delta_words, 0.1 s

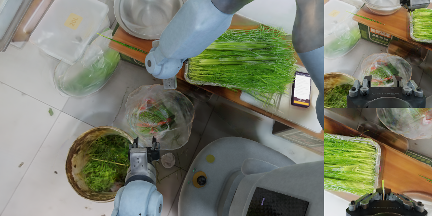R 69 849 421, 21 85 48, -98 22 5, 4. L -55 778 89, -2 82 57, 100 0 4, 49. Camera 1010, 0 97 24, 100 0 0

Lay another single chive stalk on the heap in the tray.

R right 9 up 3 away 5 cw 9 close 3 L right 0 tipaway 0 open 1
